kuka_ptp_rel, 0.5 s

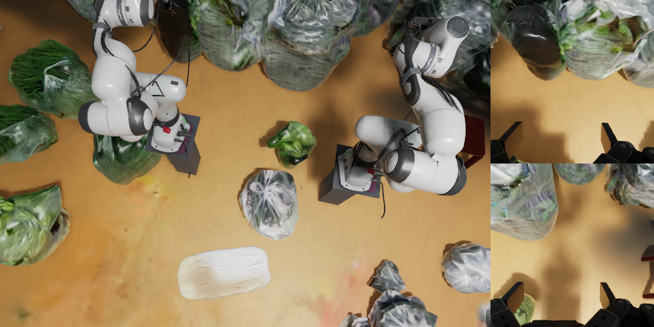R joints 0 -60 -6 -161 -3 126 -9, 357 -507 885, 44 1 -90, 7 -100 2, 88. L joints 6 -65 5 -161 1 125 7, 344 527 905, 48 0 -88, 1 -100 1, 88. Camera -595 -11 1901, 32 5 -95, 20 -98 2

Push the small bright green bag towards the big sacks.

R: PTP_REL {A1 17.75, A2 20.60, A3 1.42, A4 10.52, A5 -2.78, A6 -2.27, A7 -1.96}
